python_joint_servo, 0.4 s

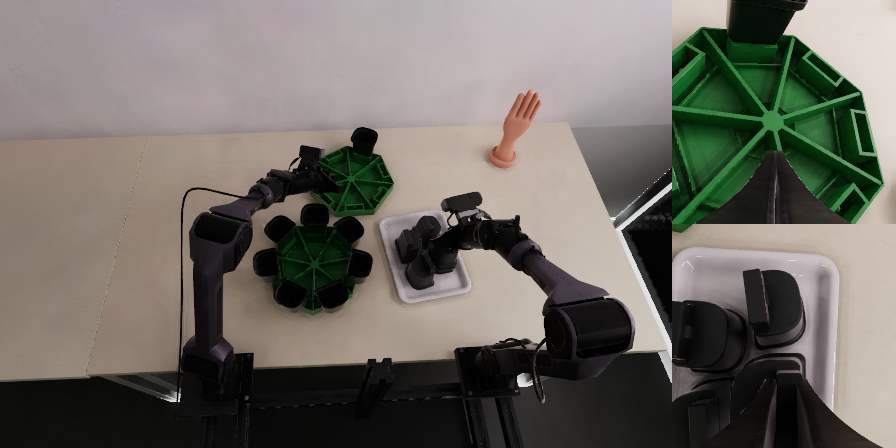R joints 10 82 -38 9 27 -13, 297 -243 133, 45 14 -88, 25 -97 -2, 11. L joints -20 125 -84 -81 23 81, 508 49 92, 53 -60 -60, -57 -77 27, 0. Camera -178 41 1010, 50 0 -86, -1 -100 -1
right.servo_j([0.168, 1.431, -0.670, 0.151, 0.476, -0.233])
right.gripper.move(0.011)
left.servo_j([-0.354, 2.188, -1.459, -1.415, 0.410, 1.412])
left.gripper.move(0.000)

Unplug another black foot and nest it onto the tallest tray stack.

right.servo_j([0.205, 1.430, -0.669, 0.077, 0.469, -0.093])
right.gripper.move(0.000)
